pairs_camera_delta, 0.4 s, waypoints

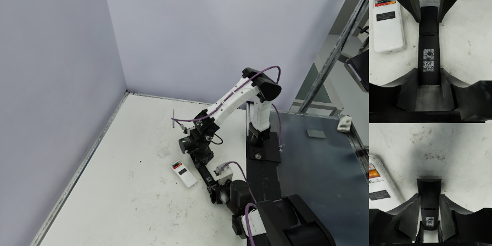R 70 176 929, -9 52 85, 91 -31 28, 31. L 119 258 866, -40 -33 85, 90 -32 30, 40. Camera 826, 1 -68 -73

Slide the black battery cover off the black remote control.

R: position x=-3 y=-20 z=+45 rotation rx=+11.5 ry=+0.9 rz=+1.7 grip=-3 | L: position x=+5 y=+29 z=+3 rotation rx=-5.7 ry=+1.3 rz=-0.6 grip=-20
